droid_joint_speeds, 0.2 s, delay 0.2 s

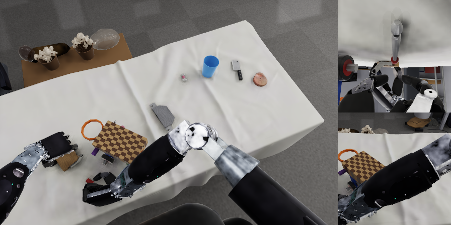R joints -96 -1 104 -76 71 16 11, 318 173 37, 69 55 -47, -63 78 -1, 22, tips 27 20 143, 16 64 141, 2 26 75, -14 30 76, -32 34 79. L joints -79 53 -99 -61 -34 -26 1, 459 244 8, 14 5 -99, 32 -95 0, 62, tips -16 4 143, -6 89 137, 6 33 70, 22 35 69, 39 39 70. Camera 125 -7 764, 41 -18 -89, -39 -92 1

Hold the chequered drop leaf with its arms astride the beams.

[0.00, 0.00, 0.00, 0.00, 0.00, 0.00, 0.00, 0.71, 0.000, 0.000, 0.000, 0.000, 0.000, 0.000, 0.000, 0.000, 0.000, 0.000, 0.000, 0.000, 0.000, 0.000, 0.000, -0.13, 0.14, 0.03, -0.18, 0.09, -0.05, -0.14, 0.84, 0.000, 0.000, 0.000, 0.000, 0.000, 0.000, 0.000, 0.000, 0.000, 0.000, 0.000, 0.000, 0.000, 0.000, 0.000]
